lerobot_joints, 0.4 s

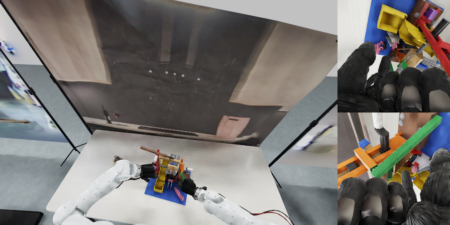R joints -57 -14 17 -124 -88 2 -4, 371 -150 155, 33 5 -94, -57 -79 -24, 47, tips -14 -112 187, -16 -174 186, -4 -125 121, 9 -127 111, 20 -126 101. L joints 58 -37 -53 -121 29 -28 -48, 354 83 244, -35 -19 -91, 69 -71 -12, 20, tips 4 125 184, -1 163 183, 1 125 124, 13 124 111, 23 124 101. Camera -57 -39 1274, 71 3 -71, 5 -100 1
{"right_j1.pos": -57.0, "right_j2.pos": -14.1, "right_j3.pos": 16.9, "right_j4.pos": -124.3, "right_j5.pos": -88.5, "right_j6.pos": 1.8, "right_j7.pos": -3.7, "right_grip.pos": 49, "right_thumb_x.pos": -14.2, "right_thumb_y.pos": -112.0, "right_thumb_z.pos": 187.2, "right_index_x.pos": -15.5, "right_index_y.pos": -174.3, "right_index_z.pos": 186.3, "right_middle_x.pos": -3.8, "right_middle_y.pos": -124.9, "right_middle_z.pos": 120.6, "right_ring_x.pos": 8.8, "right_ring_y.pos": -127.4, "right_ring_z.pos": 110.5, "right_little_x.pos": 19.9, "right_little_y.pos": -125.6, "right_little_z.pos": 100.6, "left_j1.pos": 57.8, "left_j2.pos": -37.2, "left_j3.pos": -52.5, "left_j4.pos": -121.3, "left_j5.pos": 28.8, "left_j6.pos": -28.5, "left_j7.pos": -47.7, "left_grip.pos": 21, "left_thumb_x.pos": 4.4, "left_thumb_y.pos": 125.0, "left_thumb_z.pos": 183.9, "left_index_x.pos": -1.1, "left_index_y.pos": 163.4, "left_index_z.pos": 182.7, "left_middle_x.pos": 1.1, "left_middle_y.pos": 124.5, "left_middle_z.pos": 123.9, "left_ring_x.pos": 12.9, "left_ring_y.pos": 124.4, "left_ring_z.pos": 111.1, "left_little_x.pos": 23.2, "left_little_y.pos": 123.7, "left_little_z.pos": 101.0}

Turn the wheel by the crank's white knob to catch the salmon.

{"right_j1.pos": -59.7, "right_j2.pos": -8.0, "right_j3.pos": 18.0, "right_j4.pos": -122.4, "right_j5.pos": -71.2, "right_j6.pos": 8.5, "right_j7.pos": -10.8, "right_grip.pos": 53, "right_thumb_x.pos": -14.2, "right_thumb_y.pos": -112.1, "right_thumb_z.pos": 187.1, "right_index_x.pos": -15.4, "right_index_y.pos": -174.1, "right_index_z.pos": 186.3, "right_middle_x.pos": -3.8, "right_middle_y.pos": -124.9, "right_middle_z.pos": 120.6, "right_ring_x.pos": 8.8, "right_ring_y.pos": -127.4, "right_ring_z.pos": 110.5, "right_little_x.pos": 19.8, "right_little_y.pos": -125.6, "right_little_z.pos": 100.5, "left_j1.pos": 57.8, "left_j2.pos": -37.2, "left_j3.pos": -52.5, "left_j4.pos": -121.3, "left_j5.pos": 28.8, "left_j6.pos": -28.5, "left_j7.pos": -47.7, "left_grip.pos": 25, "left_thumb_x.pos": 5.2, "left_thumb_y.pos": 125.5, "left_thumb_z.pos": 183.5, "left_index_x.pos": -0.8, "left_index_y.pos": 162.7, "left_index_z.pos": 182.3, "left_middle_x.pos": 1.2, "left_middle_y.pos": 124.5, "left_middle_z.pos": 124.0, "left_ring_x.pos": 12.8, "left_ring_y.pos": 124.4, "left_ring_z.pos": 111.1, "left_little_x.pos": 23.3, "left_little_y.pos": 123.7, "left_little_z.pos": 101.2}
